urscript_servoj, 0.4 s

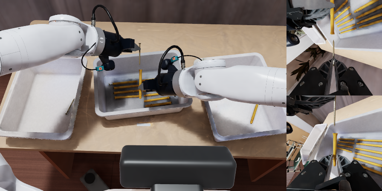R joints -4 -49 -26 -100 128 11 -7, 444 42 128, 31 70 -64, 41 -71 -58, 7. L joints -15 -47 41 -86 45 -19 13, 547 55 203, 39 -71 -59, 41 70 -58, 3. Camera -10 32 835, 51 1 -86, 1 -100 0
servoj([-0.0680, -0.8562, -0.4513, -1.7530, 2.2416, 0.1895, -0.1218]) # right
rq_move(234) # right
servoj([-0.2614, -0.8275, 0.7121, -1.5034, 0.7923, -0.3275, 0.2284]) # left
rq_move(246) # left

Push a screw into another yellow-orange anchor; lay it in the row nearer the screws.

servoj([-0.0721, -0.8580, -0.4497, -1.7516, 2.2416, 0.1895, -0.1205]) # right
rq_move(255) # right
servoj([-0.2579, -0.8216, 0.7125, -1.5160, 0.7938, -0.3203, 0.2235]) # left
rq_move(255) # left
